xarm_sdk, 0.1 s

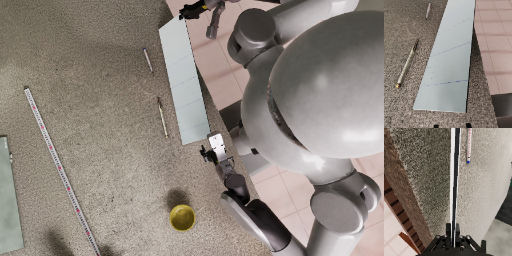R 38 -583 95, 72 -31 -62, 61 -15 78, 5. L 188 -38 93, -2 -65 -76, -100 4 0, 45. Camera 282 -6 996, -7 -14 -99, -89 45 0
right.set_servo_cartesian([37.5, -583.2, 94.8, 128.6, 4.7, 70.6])
right.set_gripper_position(59)
left.set_servo_cartesian([187.6, -38.2, 93.2, -179.9, -40.3, -92.2])
left.set_gripper_position(551)

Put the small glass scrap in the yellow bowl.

right.set_servo_cartesian([57.9, -587.0, 119.0, 136.3, 6.1, 71.7])
right.set_gripper_position(0)
left.set_servo_cartesian([187.7, -38.2, 93.3, -180.1, -40.4, -92.1])
left.set_gripper_position(564)
